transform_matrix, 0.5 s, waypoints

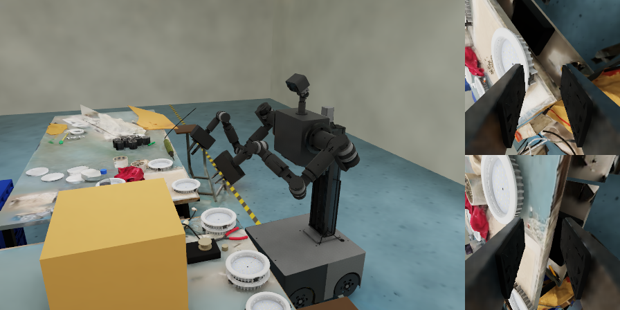R 595 -433 80, 70 6 -71, -71 -7 -70, 27. L 600 44 84, 41 -58 -70, -41 57 -71, 26. Base. Head 0 34. Camera 1160 1623 828, -36 -87 -34, -92 38 0
right matrix: 0.093 -0.707 0.701 0.595 -0.996 -0.074 0.057 -0.433 0.011 -0.703 -0.711 0.080; gripper: 0.027
left matrix: -0.819 -0.405 0.406 0.600 -0.574 0.574 -0.584 0.044 0.004 -0.711 -0.703 0.084; gripper: 0.026
base: 0.000 0.000 0.000
head: 0.000 0.593

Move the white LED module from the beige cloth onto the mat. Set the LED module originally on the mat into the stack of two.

right matrix: 0.102 -0.707 0.699 0.594 -0.994 -0.089 0.055 -0.434 0.023 -0.701 -0.713 0.079; gripper: 0.026
left matrix: -0.820 -0.404 0.406 0.600 -0.573 0.574 -0.585 0.045 0.003 -0.712 -0.702 0.085
base: 0.024 -0.003 0.000
